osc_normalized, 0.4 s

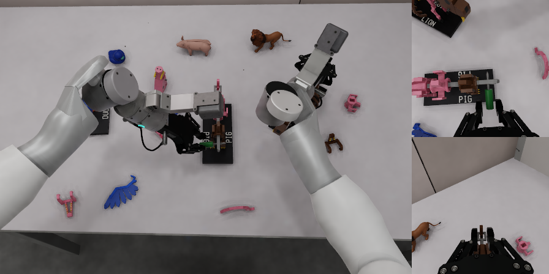R 652 -279 151, 74 -54 -39, -59 -81 -1, 15. L 481 5 96, -2 -57 -82, -100 3 0, 21. Camera 156 -5 848, 41 0 -91, -3 -100 -1

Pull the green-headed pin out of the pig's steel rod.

[0.000, 0.000, 0.000, 0.000, 0.000, 0.000, 0.60, -0.004, -0.025, -0.037, 0.009, -0.001, 0.002, 0.65]
